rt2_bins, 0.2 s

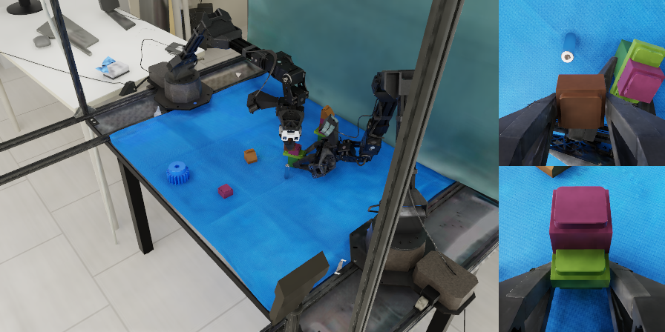R 73 -61 18, -44 79 -42, 87 48 -1, 31. L 15 -76 123, -1 0 -100, 68 73 0, 31. Camera -711 -804 891, 48 60 -64, 78 -63 0

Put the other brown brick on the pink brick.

0 128 128 128 128 128 128 201 138 136 123 130 128 108 198
